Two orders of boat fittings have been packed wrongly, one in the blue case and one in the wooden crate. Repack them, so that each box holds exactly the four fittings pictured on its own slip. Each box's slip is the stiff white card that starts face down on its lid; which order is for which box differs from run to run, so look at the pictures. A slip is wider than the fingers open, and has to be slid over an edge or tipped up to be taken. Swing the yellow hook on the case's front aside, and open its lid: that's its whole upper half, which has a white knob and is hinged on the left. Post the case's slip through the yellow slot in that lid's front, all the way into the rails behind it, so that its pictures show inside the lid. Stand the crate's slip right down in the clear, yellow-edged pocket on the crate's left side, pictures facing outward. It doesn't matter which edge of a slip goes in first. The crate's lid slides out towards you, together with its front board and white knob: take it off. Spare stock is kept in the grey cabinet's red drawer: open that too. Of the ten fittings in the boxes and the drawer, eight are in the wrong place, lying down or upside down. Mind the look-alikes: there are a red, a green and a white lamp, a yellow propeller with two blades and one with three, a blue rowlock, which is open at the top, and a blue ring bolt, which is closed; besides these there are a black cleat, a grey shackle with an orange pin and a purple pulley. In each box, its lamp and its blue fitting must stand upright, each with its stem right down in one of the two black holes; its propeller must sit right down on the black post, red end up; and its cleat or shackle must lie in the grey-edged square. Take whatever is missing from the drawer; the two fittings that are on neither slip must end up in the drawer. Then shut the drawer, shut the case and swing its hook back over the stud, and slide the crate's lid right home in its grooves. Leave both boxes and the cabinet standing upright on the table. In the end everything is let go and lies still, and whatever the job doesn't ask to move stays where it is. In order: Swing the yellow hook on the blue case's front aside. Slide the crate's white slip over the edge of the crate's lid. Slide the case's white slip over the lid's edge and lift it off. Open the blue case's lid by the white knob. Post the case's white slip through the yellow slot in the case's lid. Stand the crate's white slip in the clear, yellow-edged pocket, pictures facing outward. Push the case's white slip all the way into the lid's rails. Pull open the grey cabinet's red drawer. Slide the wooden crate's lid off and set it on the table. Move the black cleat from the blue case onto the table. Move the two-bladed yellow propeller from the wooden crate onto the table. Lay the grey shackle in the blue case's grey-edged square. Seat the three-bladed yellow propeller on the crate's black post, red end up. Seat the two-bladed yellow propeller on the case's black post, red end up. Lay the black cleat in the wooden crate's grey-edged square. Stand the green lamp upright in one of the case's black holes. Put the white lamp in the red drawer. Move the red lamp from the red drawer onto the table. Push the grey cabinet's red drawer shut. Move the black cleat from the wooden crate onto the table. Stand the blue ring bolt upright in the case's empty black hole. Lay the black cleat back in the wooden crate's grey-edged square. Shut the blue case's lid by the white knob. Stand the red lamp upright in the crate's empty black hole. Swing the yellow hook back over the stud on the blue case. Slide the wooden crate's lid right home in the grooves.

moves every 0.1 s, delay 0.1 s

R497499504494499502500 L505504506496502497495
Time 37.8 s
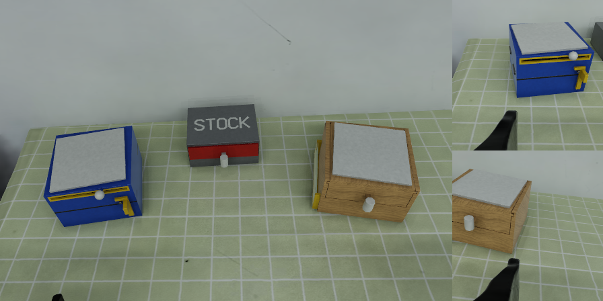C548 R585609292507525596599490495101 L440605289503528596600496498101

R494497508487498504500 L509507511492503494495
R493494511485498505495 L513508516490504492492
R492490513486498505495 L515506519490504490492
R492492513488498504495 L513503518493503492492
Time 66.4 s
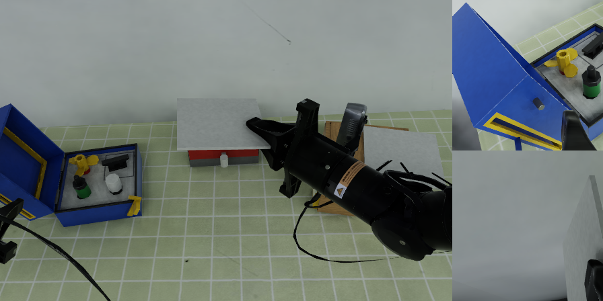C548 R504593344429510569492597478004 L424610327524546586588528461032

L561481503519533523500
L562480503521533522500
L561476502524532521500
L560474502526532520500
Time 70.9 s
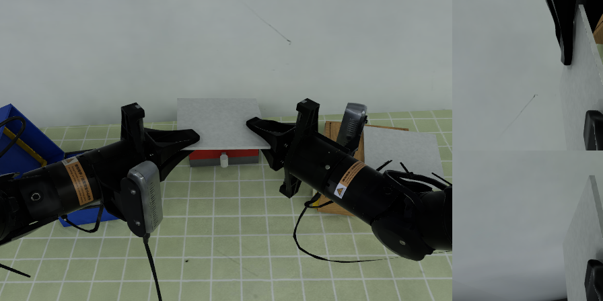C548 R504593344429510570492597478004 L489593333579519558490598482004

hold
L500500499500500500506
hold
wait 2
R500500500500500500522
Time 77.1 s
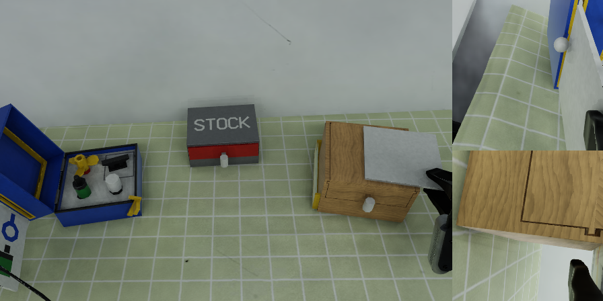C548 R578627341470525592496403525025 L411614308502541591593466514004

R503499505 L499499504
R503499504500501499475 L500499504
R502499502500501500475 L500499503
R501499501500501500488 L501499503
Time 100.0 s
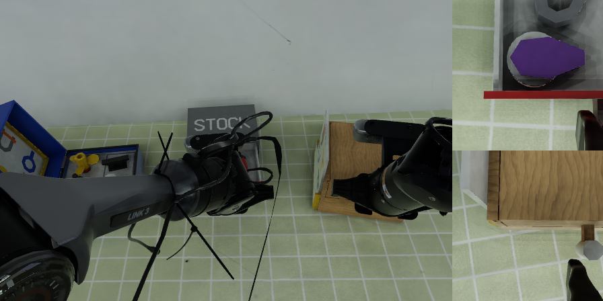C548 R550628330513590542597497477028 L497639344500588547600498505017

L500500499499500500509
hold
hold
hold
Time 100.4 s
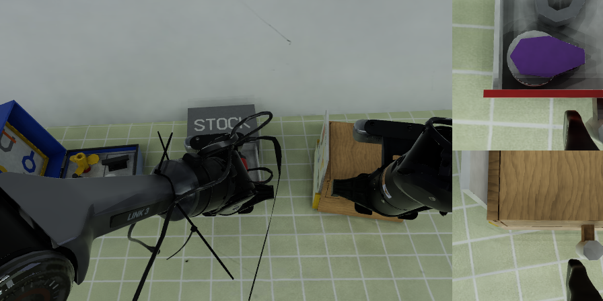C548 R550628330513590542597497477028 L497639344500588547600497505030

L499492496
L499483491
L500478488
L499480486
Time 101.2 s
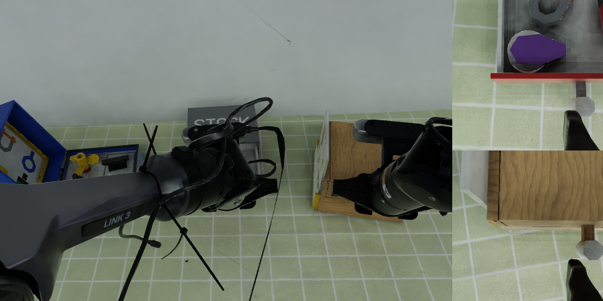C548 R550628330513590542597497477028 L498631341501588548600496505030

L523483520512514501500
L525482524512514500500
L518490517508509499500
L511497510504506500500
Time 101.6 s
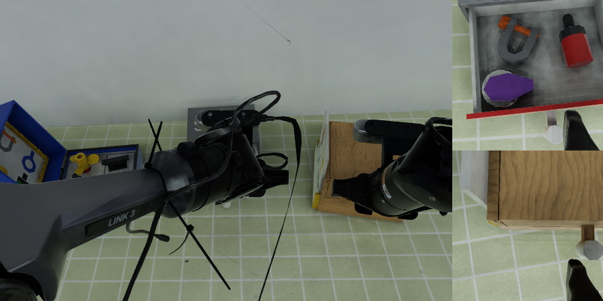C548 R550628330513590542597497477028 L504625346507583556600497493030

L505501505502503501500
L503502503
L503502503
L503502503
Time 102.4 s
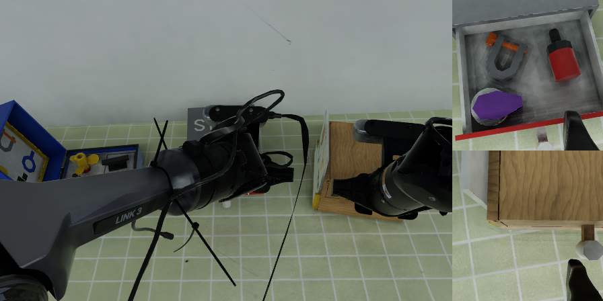C548 R550628330513590542597497477028 L506625347508581558599498489030

hold
hold
R501507505
R502514509500501501500
R502521513
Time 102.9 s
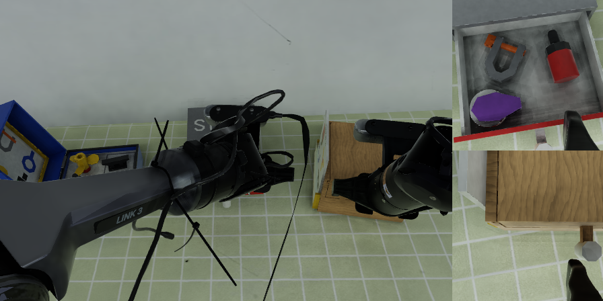C548 R551628330513590542597497477028 L506625348508581558599498489030

R500526514
R499520509
R498513505
R498507502
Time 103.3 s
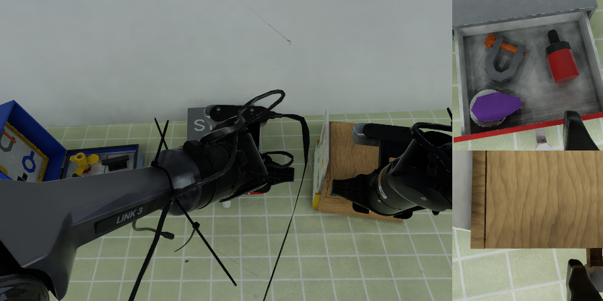C548 R552634334513590542597497476028 L506625348508581558599498489030

R498506501
R498506501
R498506500
R498505500500499500495
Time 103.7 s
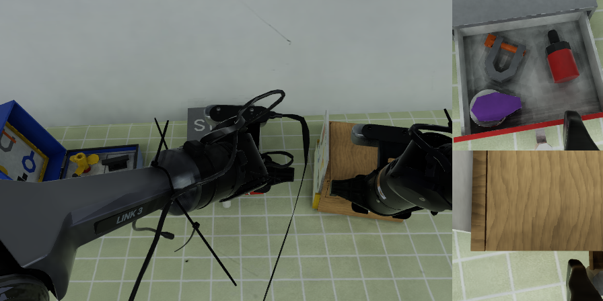C548 R551635334513590542597498476028 L506625348508581558599498489030

R499503500500499500495
R500502500500500500495
R500501499500500500495
R500500499500500500495
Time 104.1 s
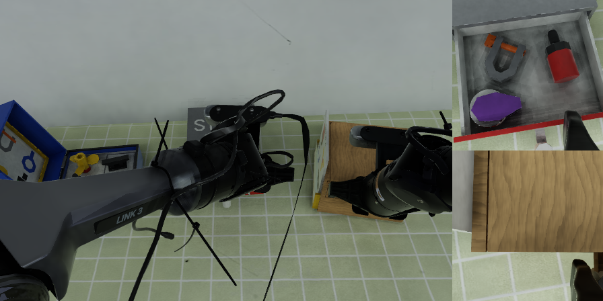C548 R551635334512590542597498476022 L506625348508581558599498489030

R500500500500500500495
R500499500500500500495
R499499500500500500495
R500500500500500500495
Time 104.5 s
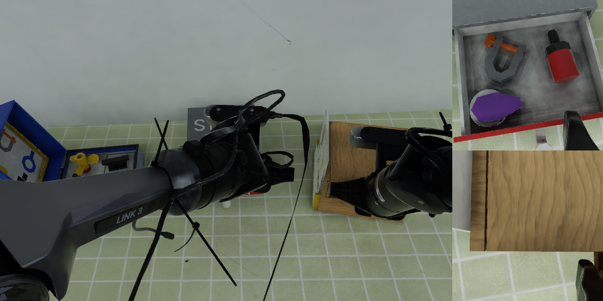C548 R551636334512590542597498476015 L506625348508581558599498489030

R500500500500500500495
R500500500500500500495
R500500500500500500495
R499500493500500500508
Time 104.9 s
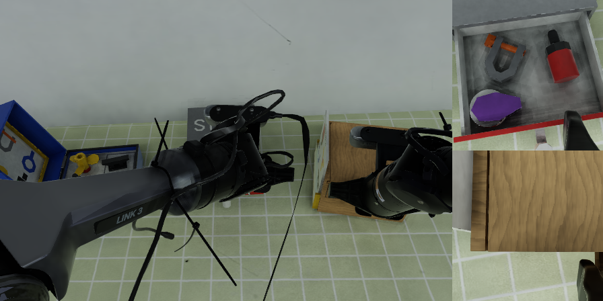C548 R551636334512590542597498476014 L506625348508581558599498489030

R498500487
R496501476
R494502466
R493502461
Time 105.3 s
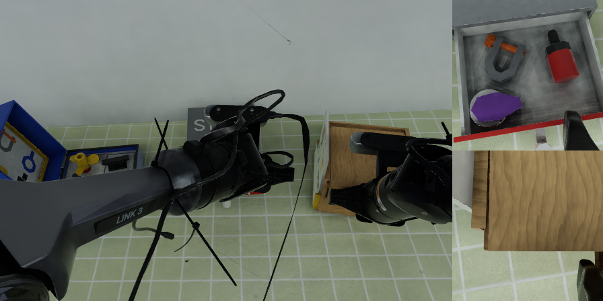C548 R551636331512590542597497477014 L506625348508581558599498489030

R494502459498501501500
R494501459
R494501459
R494500462
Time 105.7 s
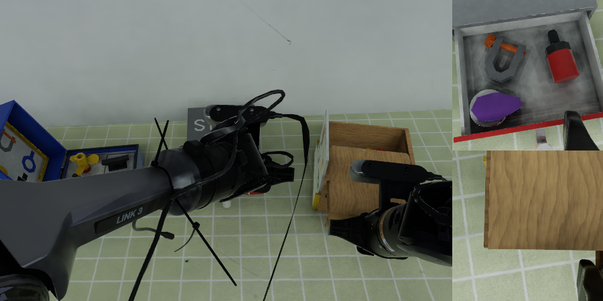C548 R548636319511590542598498478014 L506625348508581558599498489030

R495500465
R497499478
R499498489
R500497497
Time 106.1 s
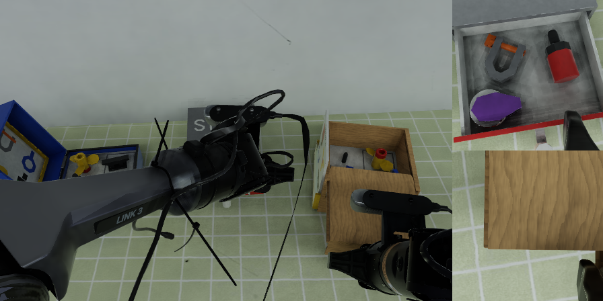C548 R546637308512590541598497478014 L506625348508581558599498489030

R501497499
R501496499
R501497499
R501498500
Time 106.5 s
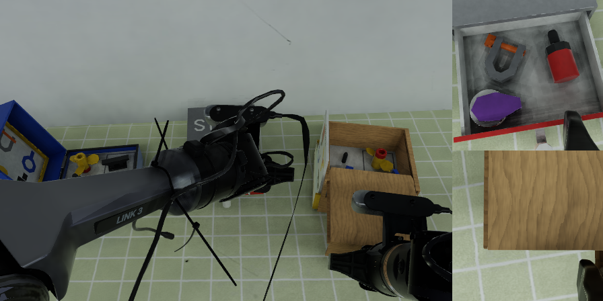C548 R546637307512590541597498478014 L506625348508581558599498489030

hold
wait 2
R499499496499501500504
R497499492
R496499485
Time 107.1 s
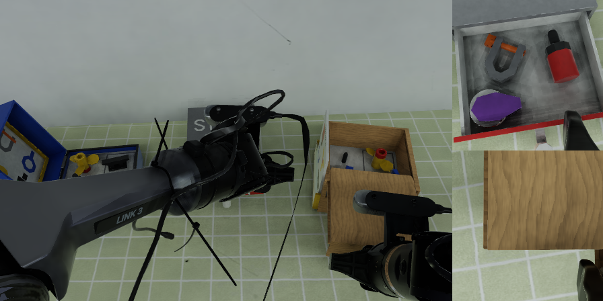C548 R546636307512590541597498477014 L506625348508581558599498489030

R496500480
R496500477499500500500
R496501476
R497501484
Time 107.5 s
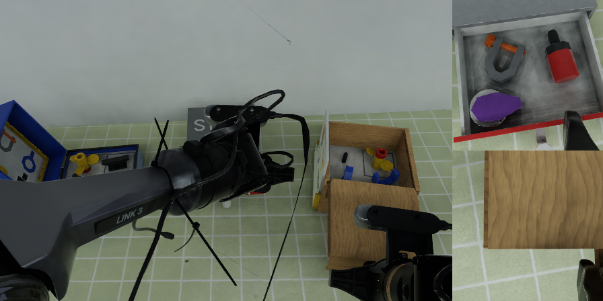C548 R545636300512591541597498476014 L506625348508581558599498489030

R499500492
R499506498494500500500
R499513500490499501500
R498517501486498502500
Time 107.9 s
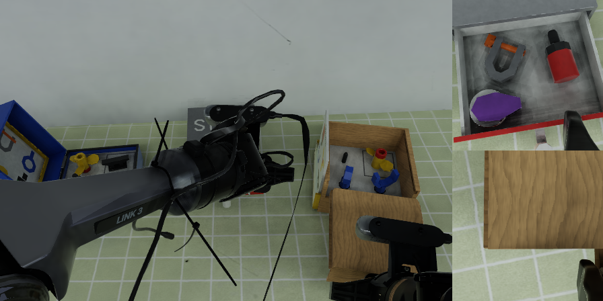C548 R545636297512591539597498475014 L506625348508581558599498489030

R494519502485497503500
R492518504486497504500
R492517504487497504500
R493513504490497504500
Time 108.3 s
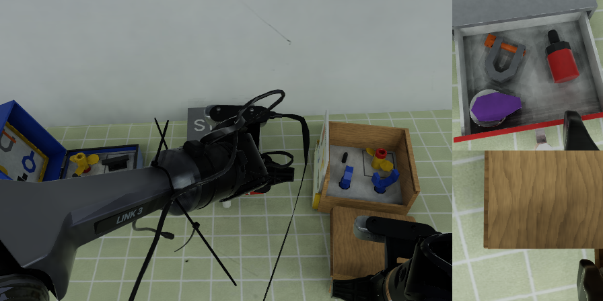C548 R546642296511597521597494475014 L506625348508581558599498489030

R493511504493497503500
R493506505496498503500
R493503506499498502500
R493501507
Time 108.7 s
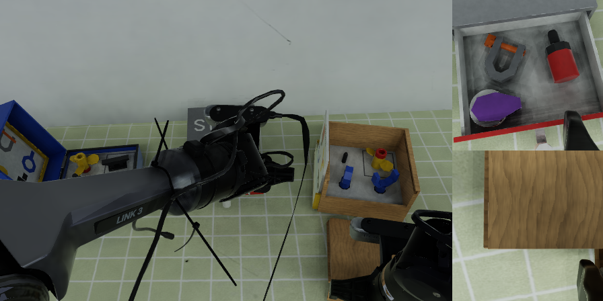C548 R546645295510599513597494476014 L506625348508581558599498489030

R494501506
R494501506
R494501506
R495501505501499501516
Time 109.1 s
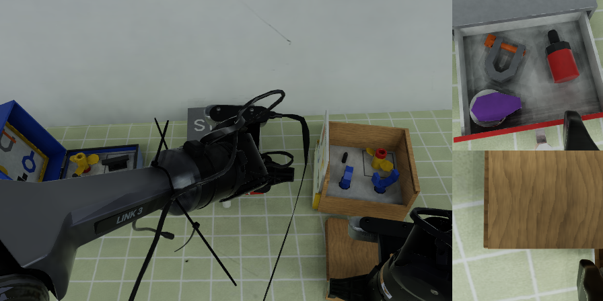C548 R545645295509599513597494476014 L506625348508581558599498489030

R497500503500499501516
R499501501500500500510
R501502499
R501502499
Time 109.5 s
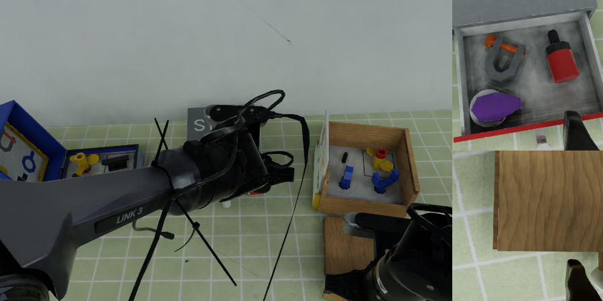C548 R544645297508599514597496477029 L506625348508581558599498489030

hold
R501489497
R500476495
R507466507502500501500
R514461518504499501500
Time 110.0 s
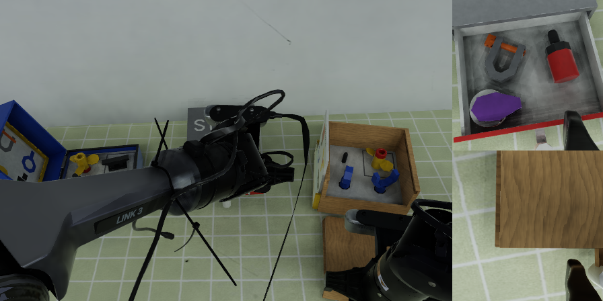C548 R544643297508599514597496477029 L506625348508581558599498489030

R525463538508498501500
R534465552511497500500
R540468560514496498500
R541469562515495497500
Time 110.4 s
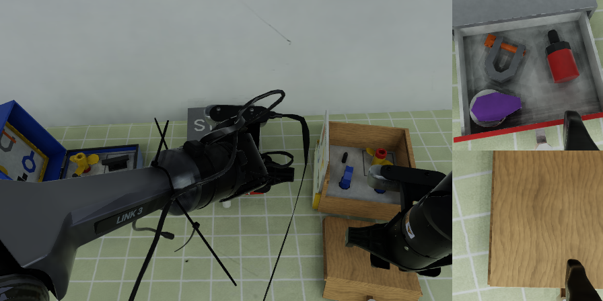C548 R552631310507597522597499477029 L506625348508581558599498489030

R541470561516494496500
R540472559516494495500
R533478547514494494500
R526482537511495494500
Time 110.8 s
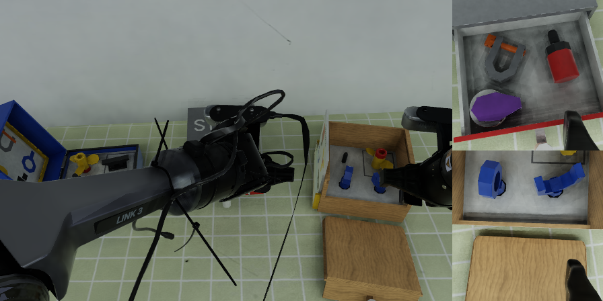C548 R565622330508592538598500481029 L506625348508581558599498489030

R515488521507496496500
R507493511504497498500
R503497504
R501497503
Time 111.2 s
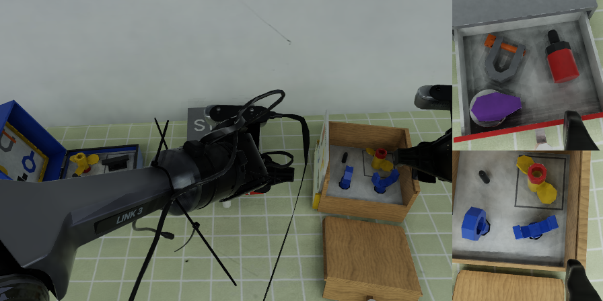C548 R570620337509589544599498484029 L506625348508581558599498489030

R501498502
R500498502
R500498502
hold
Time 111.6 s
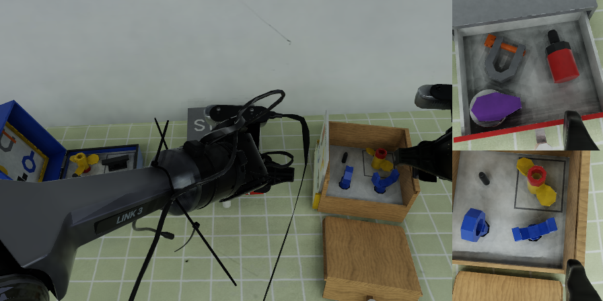C548 R570620337509589545599497485029 L506625348508581558599498489030

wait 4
R494505512496506501506 L487501504497506505500
R487510524493513503506 L474503508494513510500
R480509535492519505510 L459504513490517512505
R476506538493522505508 L451502517489517511505
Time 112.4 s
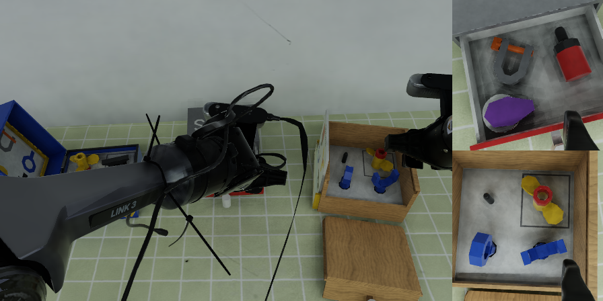C548 R568620344510590542597499477036 L502627349508584553598504479031

R481506533494523503509 L446500519487516506506
R487509526494523501505 L443500519485515502500
R497517515493521499506 L442501519485516497505
R503522508491519498500 L442504518486517494500
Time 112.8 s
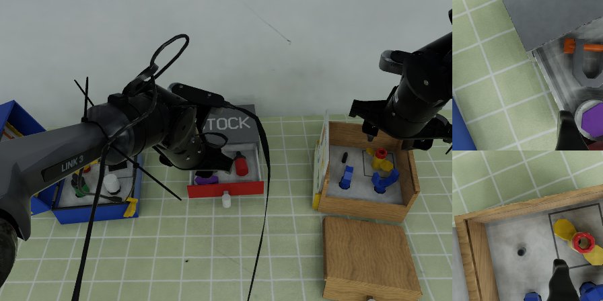C548 R561622356515592536590502457046 L486628354509591541593508464038

R504517501493512498500 L447504515490520492505
R503509497496507498500 L453502513494522491500
R502503495498503498500 L463500509498523492500
R502501496 L470498507501523493500
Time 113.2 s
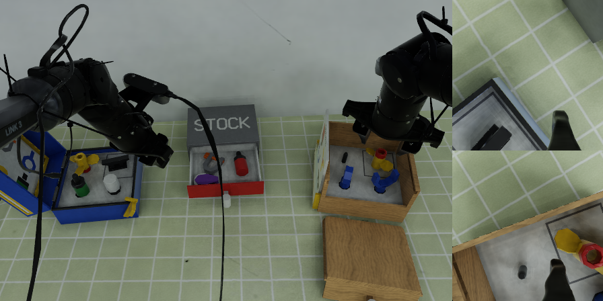C548 R561627359521594527583498444050 L465629361523594526582495443044

R501501496 L476498504503521494500
R501501496 L481498503505520495500
R501501497 L483498502506520496500
R500500498 L482498502507520497500
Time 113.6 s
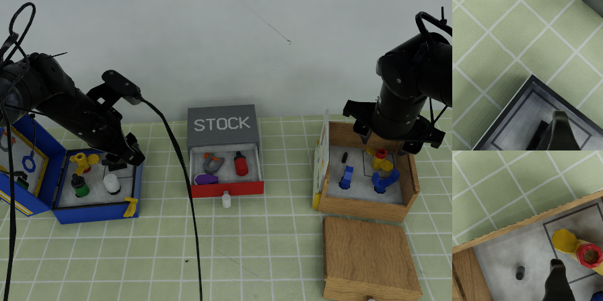C548 R562627359522594527582497443050 L457629363532592523568494427044

L482498501508521497505
L482498500509522497505
L483498500510522498500
L484498500510522498500
